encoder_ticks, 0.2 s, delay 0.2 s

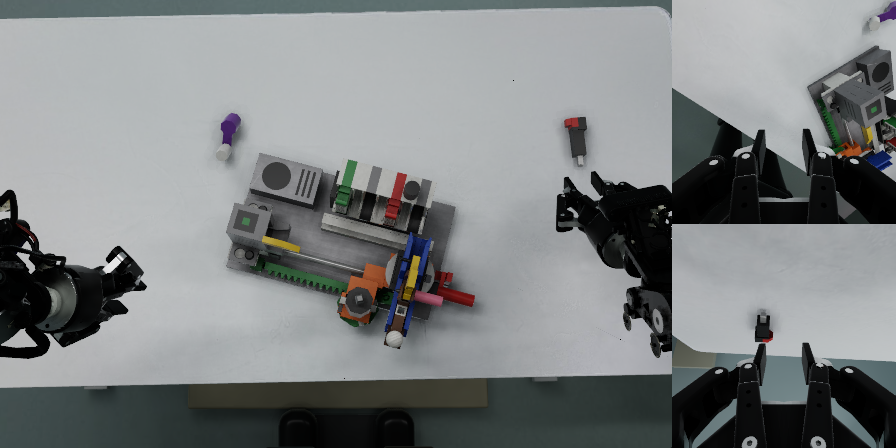R joints 82 -34 -60 72 -45 -24 3, 489 -340 74, 72 12 -69, -17 98 -1, 38. L joints -134 55 72 -104 -25 -23 31, 314 290 211, 14 -27 -95, 71 -65 28, 37. Camera 186 27 1243, 21 0 -98, -1 -100 0
2979,1666,1366,2868,1538,1778,2078,38,520,2675,2869,864,1763,1785,2403,37

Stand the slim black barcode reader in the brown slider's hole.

2882,1718,1424,2705,1613,1822,2095,38,503,2668,2902,873,1771,1764,2387,38
